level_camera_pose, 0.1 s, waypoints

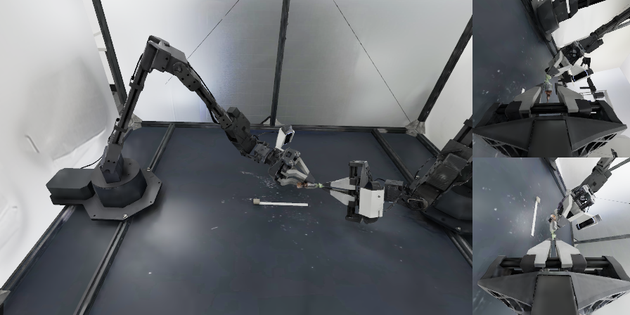R 250 472 483, -79 32 53, 0 -85 52, 4. L 200 469 490, 83 24 -50, 1 -91 -42, 28. Camera 552, 0 61 79, 100 0 0
R563618371421532553500415552004 L550617373583524450501409458028

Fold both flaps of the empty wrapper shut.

R562617370420531552501415552000 L550616373584524450500410457027
